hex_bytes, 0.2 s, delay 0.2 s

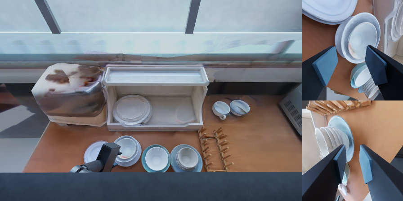R 204 733 98, -7 75 66, 8 66 -75, 22. L -163 715 207, 20 88 42, 37 -47 80, 47. Base. Camera 827, 1 79 62, 100 -1 0

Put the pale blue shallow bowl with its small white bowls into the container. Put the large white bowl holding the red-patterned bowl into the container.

7DC8139347F87E27E1C1F8047E08DF7DD8218366F7800800800
